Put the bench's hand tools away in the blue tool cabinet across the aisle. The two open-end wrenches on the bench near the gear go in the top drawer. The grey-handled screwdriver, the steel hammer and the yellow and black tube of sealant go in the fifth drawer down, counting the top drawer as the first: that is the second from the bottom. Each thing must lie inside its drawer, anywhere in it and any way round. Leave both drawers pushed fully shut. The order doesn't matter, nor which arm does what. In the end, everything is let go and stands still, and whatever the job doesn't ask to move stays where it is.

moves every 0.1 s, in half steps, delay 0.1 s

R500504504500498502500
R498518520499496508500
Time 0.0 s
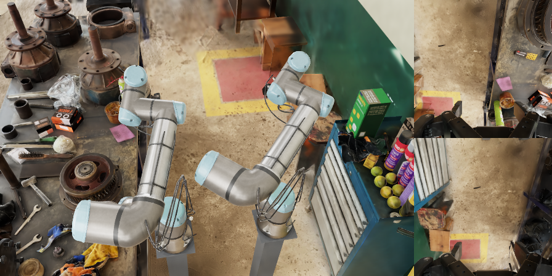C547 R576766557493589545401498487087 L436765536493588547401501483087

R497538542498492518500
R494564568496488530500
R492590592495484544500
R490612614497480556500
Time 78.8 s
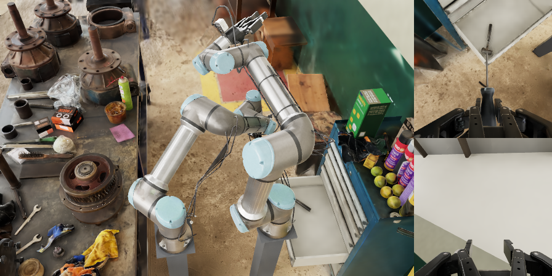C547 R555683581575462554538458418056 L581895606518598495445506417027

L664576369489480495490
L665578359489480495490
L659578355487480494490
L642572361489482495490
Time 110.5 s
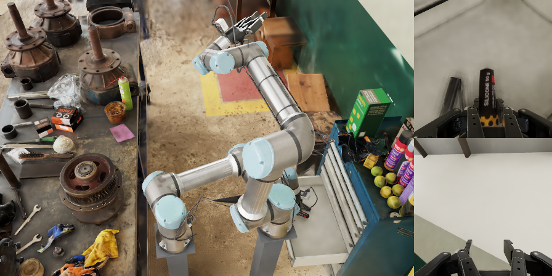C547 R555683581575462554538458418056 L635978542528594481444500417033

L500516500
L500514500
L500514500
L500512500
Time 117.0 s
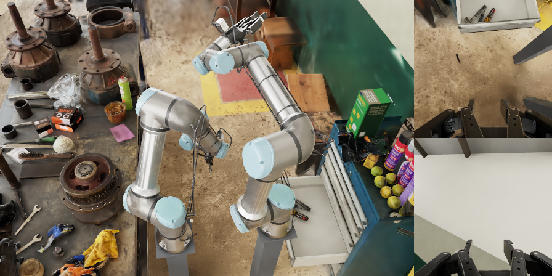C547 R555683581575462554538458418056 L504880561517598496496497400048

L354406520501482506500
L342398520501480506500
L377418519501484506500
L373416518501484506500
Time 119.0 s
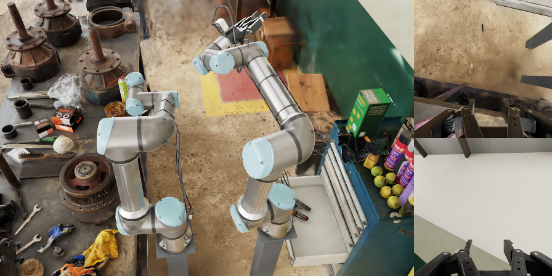C547 R555683581575462554538458418056 L426830572507600502530499405048

L369416518501484506500
L354406520501482506500
L381424515500486504500
L375420517500484504500
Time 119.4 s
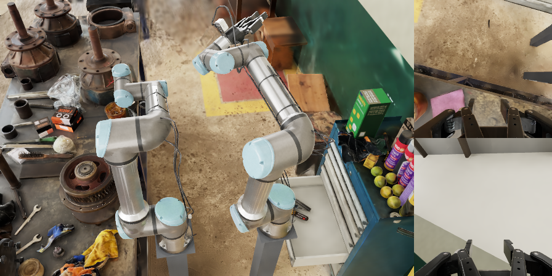C547 R555683581575462554538458418056 L411820574504600502536501407048

L369416518500484504500
L354408520501482506500
L381426515501486504500
L375420517501486506500
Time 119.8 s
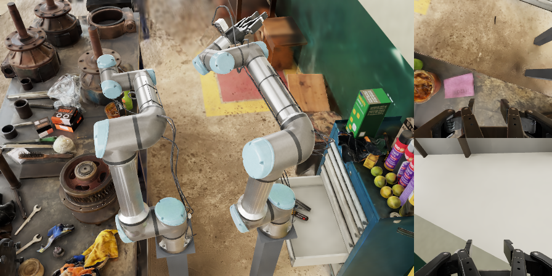C547 R555683581575462554538458418056 L395810576502600503542501409048

L369416516501484506500
L355406518501482506500
L381426515501486504500
L373420516501484504500
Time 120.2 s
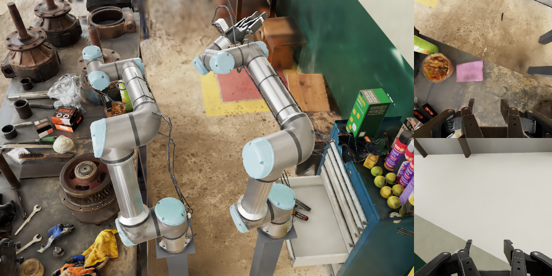C547 R555683581575462554538458418056 L380800578500600503548503412048

L367418516500484504500
L355408518499482506500
L342400520499480506500
L377422515501486506500
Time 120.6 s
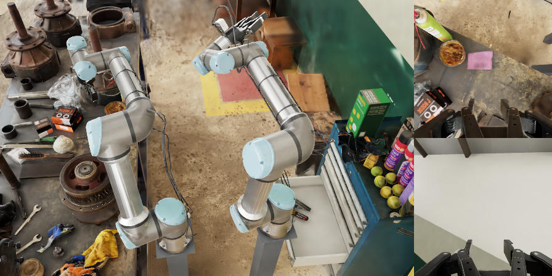C547 R555683581575462554538458418056 L364790581498600503554504416048

L373420514501484506500
L392432513501488504500
L400438512501488504500
L427456507500492502500
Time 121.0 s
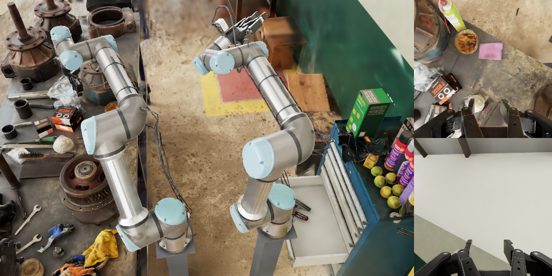C547 R555683581575462554538458418056 L350781582495600503559505419048

L451472504500494502500
L471486502
L486494500
L492498501
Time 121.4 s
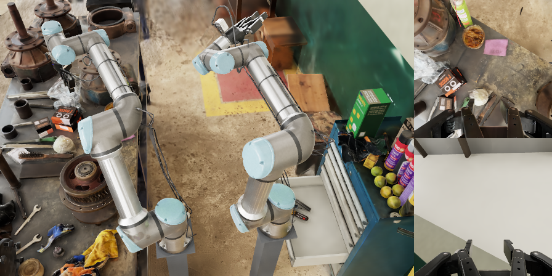C547 R555683581575462554538458418056 L345777583495600503560506421048

L496498500
hold
hold
hold
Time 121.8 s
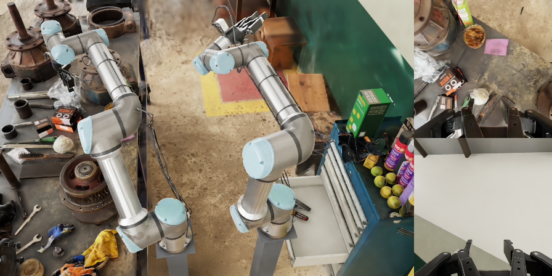C547 R555683581575462554538458418056 L344777583494600503561506421048

L486508486
L451524443500494502500
L400552379498488502500
L356580300496480503500
L375568321496482503500
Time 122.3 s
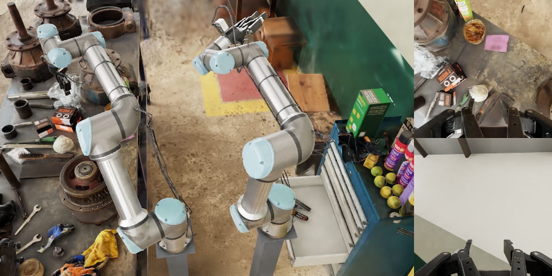C547 R555683581575462554538458418056 L336781575494600502563506423048

L361590263495478505500
L400568318496484503500
L395588261496480503500
L424568315496484503500
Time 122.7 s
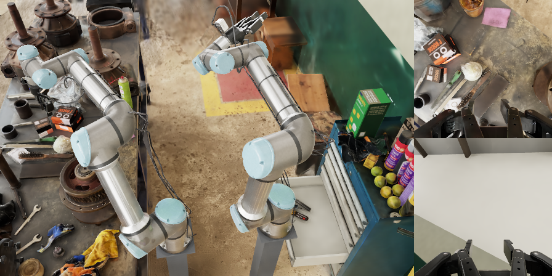C547 R555683581575462554538458418056 L321791550492600500569505428048

L425586263496480503500
L448566318496486501500
L453580282496482501500
L465580280496482501500
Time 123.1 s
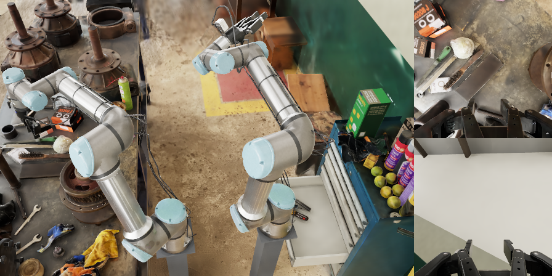C547 R555683581575462554538458418056 L312800525491600497574505433048

L476572304496484501500
L486552355496490501500
L495532409498494502500
L500516452
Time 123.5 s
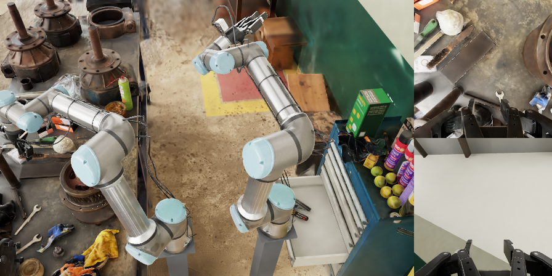C547 R555683581575462554538458418056 L309808503491599495578504438048

L501508476
L501502488
L503500494
hold
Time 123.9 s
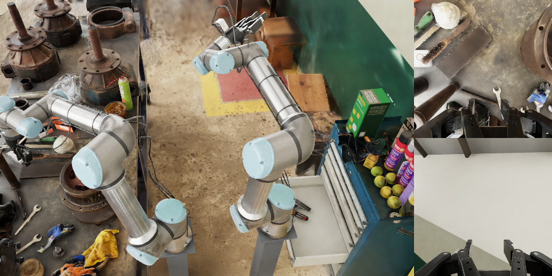C547 R555683581575462554538458418056 L309809500491599495579504438048

hold
hold
hold
hold
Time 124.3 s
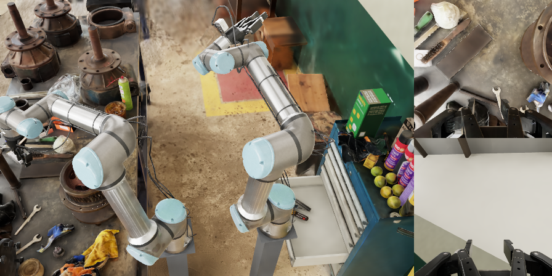C547 R555683581575462554538458418056 L309809500490599495579504438048

L488524486498496500500
L463582443496488500500
L437660377492476499500
L442652384492476499500
L435708329490468501500
L455662363492474499500
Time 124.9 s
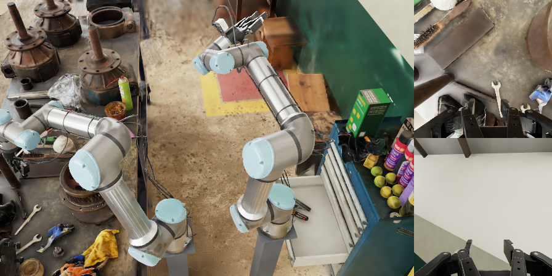C547 R555683581575462554538458418056 L302824488491599491583503445048

L462700324490468501500
L477652364492476499500
L485668343492474499500
L495646362492478499500
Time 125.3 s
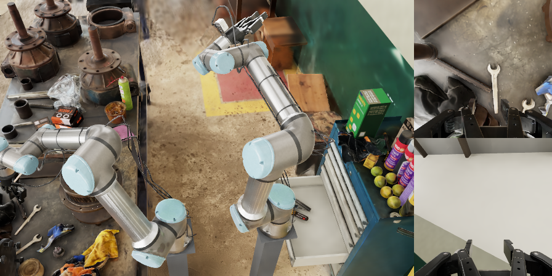C547 R555683581575462554538458418056 L298845470492599487589501455048

L499610395494484499500
L501574430496488500500
L501542460498494500500
L501522480
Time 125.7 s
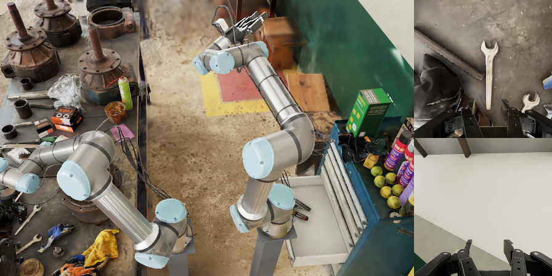C547 R555683581575462554538458418056 L298857458493598484592500461048

L501512490
L501508494
L500506496
hold
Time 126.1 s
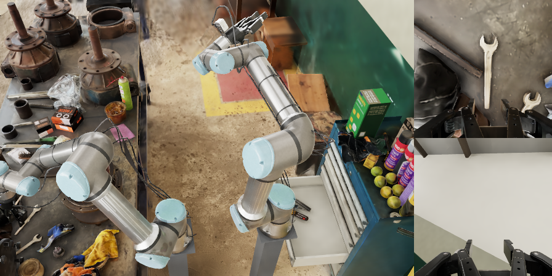C547 R555683581575462554538458418056 L298859457493598484592500461048

hold
hold
hold
hold
L501502506500500500486
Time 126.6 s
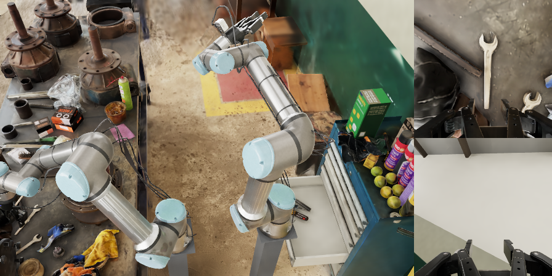C547 R555683581575462554538458418056 L298859456493598484592500461048

L505508511500502500486
L506512513500502500486
L508518517
L508520517
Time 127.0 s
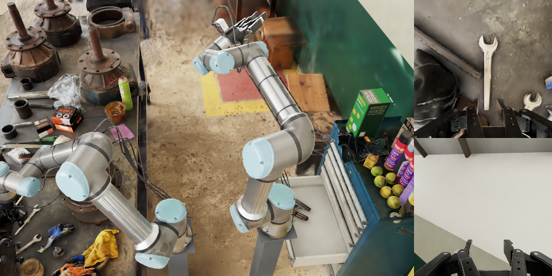C547 R555683581575462554538458418056 L298860457493598484592500461034

L506520515500502500500
L504516513
L505516511
L505516511
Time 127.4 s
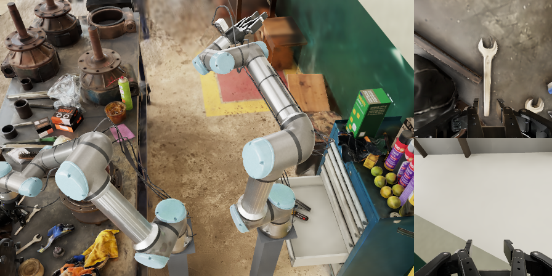C547 R555683581575462554538458418056 L299862459493598484592500460034

L503516508
L503516508
L503514508
L503514508
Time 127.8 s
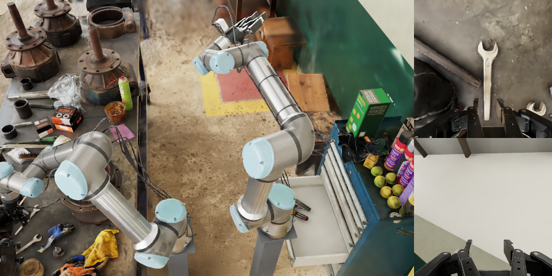C547 R555683581575462554538458418056 L299864460493598484592500460034

L503512506
L503512506
L503510506
L501510506
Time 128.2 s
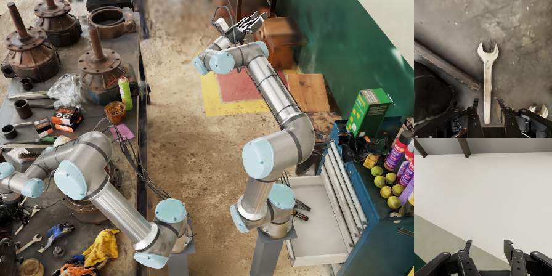C547 R555683581575462554538458418056 L300865460493598484592500460034

L501508504
L501508504
L501508504
L501508504
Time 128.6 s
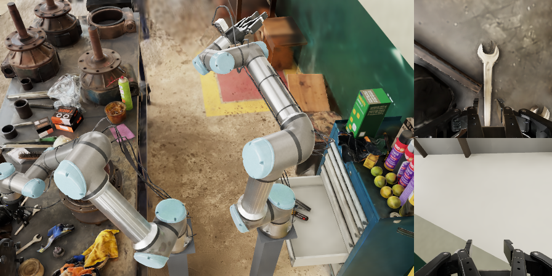C547 R555683581575462554538458418056 L300866461493598484592500460034

L501508504
L501508504
L503508504
L503508504
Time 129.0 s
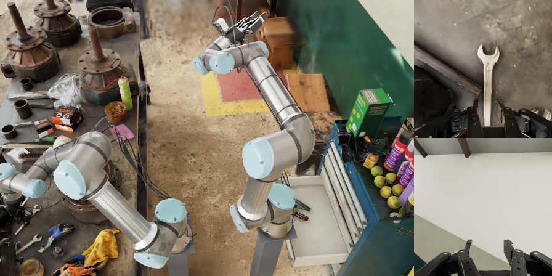C547 R555683581575462554538458418056 L300867461493598484592500460034

L503508504
L501506504
L501506504
L500504504
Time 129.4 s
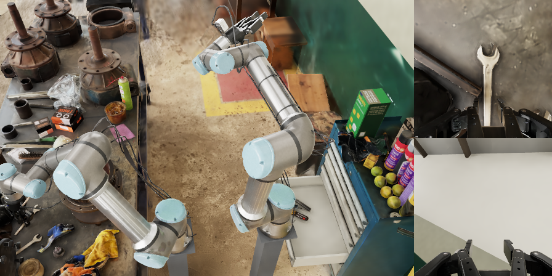C547 R555683581575462554538458418056 L300868462493598484592500460034

hold
hold
hold
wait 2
L500498500500500500466
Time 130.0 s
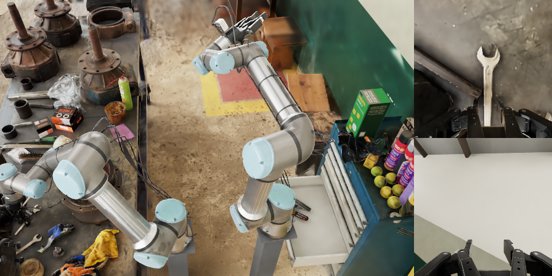C547 R555683581575462554538458418056 L300868462493598484592500460034

L500498500500500500466
L500498500500500500466
hold
L500498500500500500481
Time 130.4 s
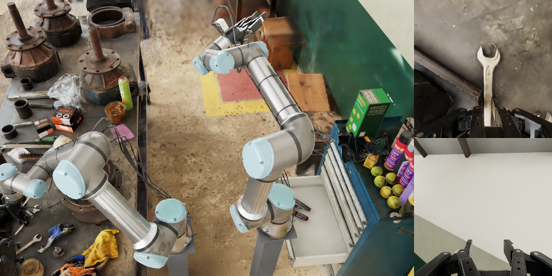C547 R555683581575462554538458418056 L300868462493598484592500460013

L500498500500500500488
L500498500500500500488
L500498500500500500488
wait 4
L507482511
L516464520
L522424531
L528388536
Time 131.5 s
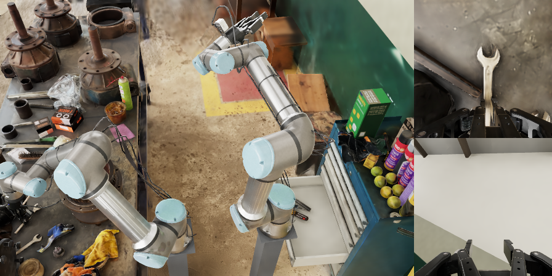C547 R555683581575462554538458418056 L301864464493598484592500460013

L529364544500506500490
L524346551500510500490
L525348576500520500490
L526356598500526498490
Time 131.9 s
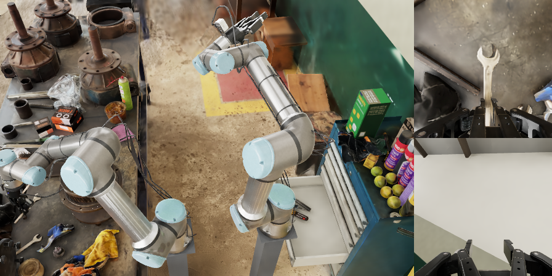C547 R555683581575462554538458418056 L304849469493598484591500458013

L529370621500532498490
L533382637500536498490
L527414608502528498490
L528420614502530498490
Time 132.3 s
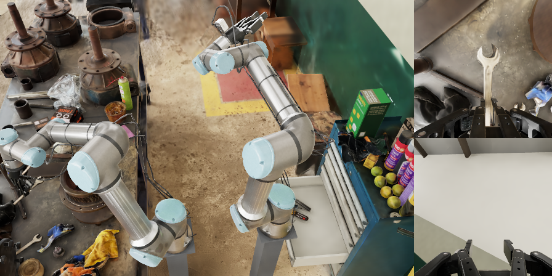C547 R555683581575462554538458418056 L307833483491599485584499446013

L527420618502532498490
L530414633500536498490
L532406643500538498490
L534402649500540498490
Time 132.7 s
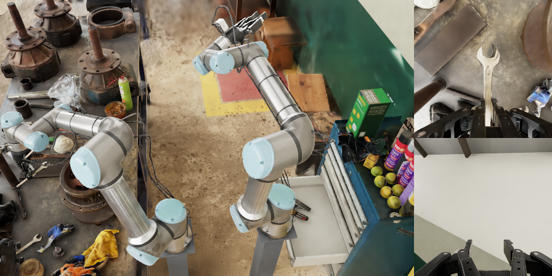C547 R555683581575462554538458418056 L311822500490599487575499434013

L528424616500532498490
L528424616500532498490
L529422621500534498490
L532414633500536498490
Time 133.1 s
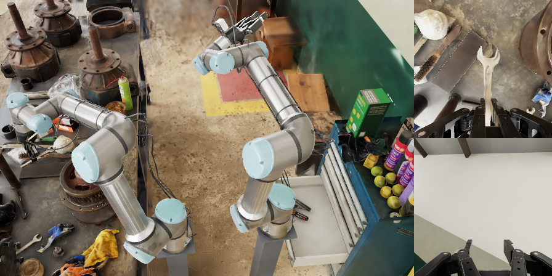C547 R555683581575462554538458418056 L314812515489599489565499424013

L532410645500538498490
L535408652500540498490
L535406652500540498490
L535406652500542498490
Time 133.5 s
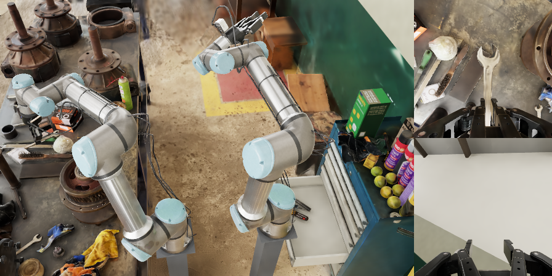C547 R555683581575462554538458418056 L318801532488599491552499415013

L530420631500536498490
L526432610500530498490
L519456575500520498490
L512474548500512498490
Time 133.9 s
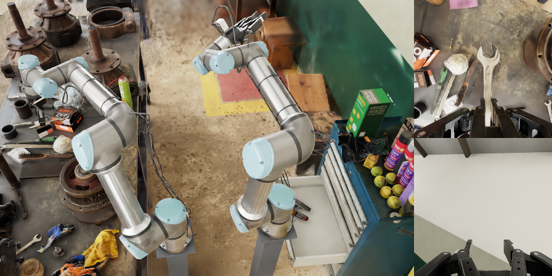C547 R555683581575462554538458418056 L321792545487599493541499409013

L507488525500508498490
L502498512
L501502506
L500504504
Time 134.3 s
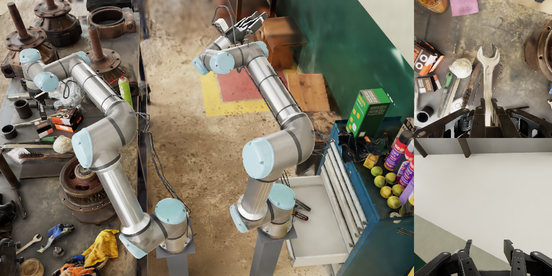C547 R555683581575462554538458418056 L322790548487599494538499408013

L500504502
hold
hold
hold
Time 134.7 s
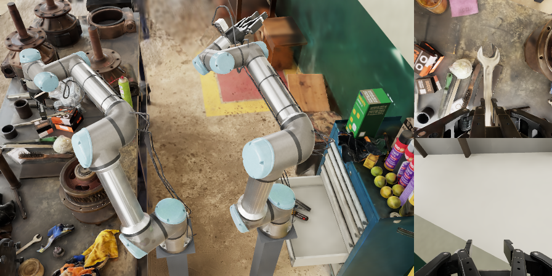C547 R555683581575462554538458418056 L322791548488599493538499407013

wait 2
R497510510498500500500
R492534533494500497500
R483576572489500495500
R475630620481500492500
R469690665473500489500
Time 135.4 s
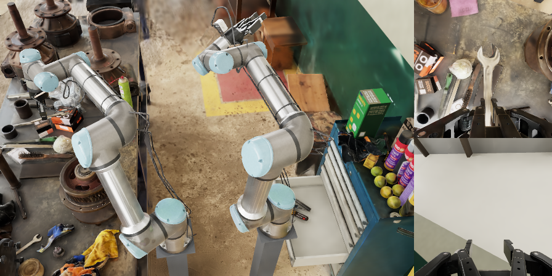C547 R554688586575463555537455419056 L322791548488599493538499407013

R474666642477500491500
R475718666469500490500
R485668623477500493500
R487734652469500490500
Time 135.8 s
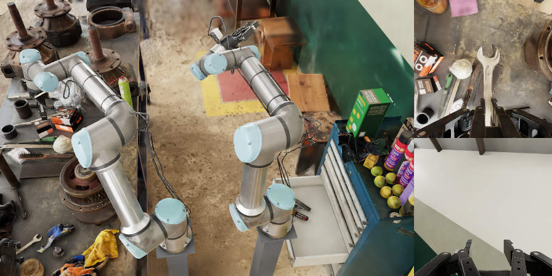C547 R550711605573466559535445424056 L322791548488599493538499407013

R494684614477500493500
R500764643467500492500
R503710607475500493500
R514796629463500491500
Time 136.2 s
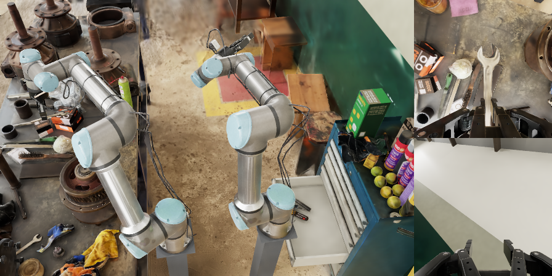C547 R549740622572471563533434432056 L322791548488599493538499407013

R514736597470500494500
R529826608461500493500
R525758578468500496500
R521696555476500497500
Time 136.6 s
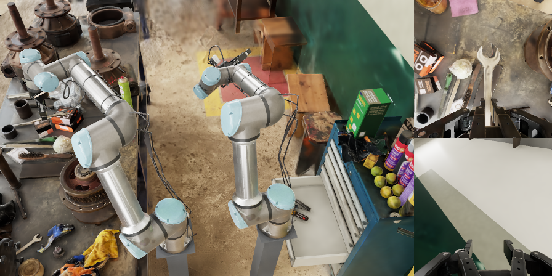C547 R551769634572478566531426441056 L322791548488599493538499407013

R538776553466502498500
R531718538474502499500
R554834535460502499500
R546770522468502500500
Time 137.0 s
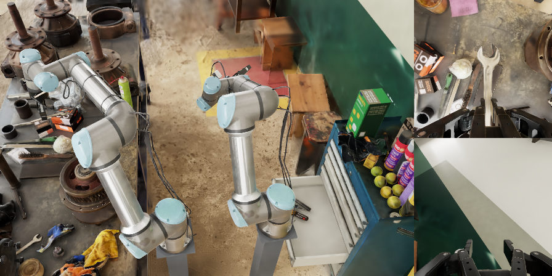C547 R555797640572485568530419450056 L322791548488599493538499407013

R537708513476502499500
R555786493466502500500
R544726489472502500500
R571834461459504503500
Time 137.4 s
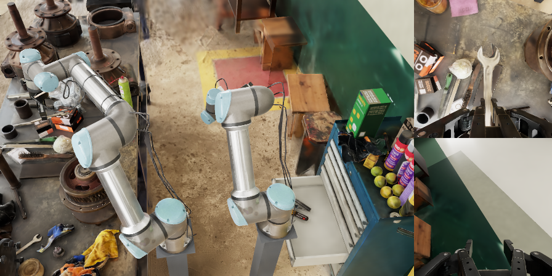C547 R561829641572494569530413461056 L322791548488599493538499407013

R557768461468504502500
R547704466473504503500
R563772429465506504500
R550710440471504502500
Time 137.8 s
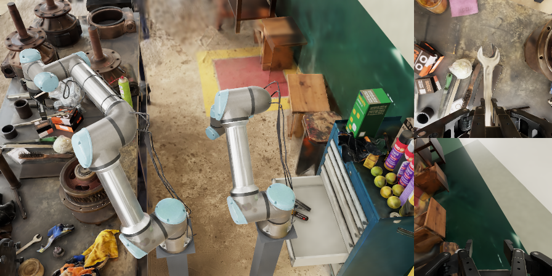C547 R567859637574503568530409472056 L322791548488599493538499407013

R574804390459506505500
R560742407467506504500
R546682425475504505500
R561732383467508506500
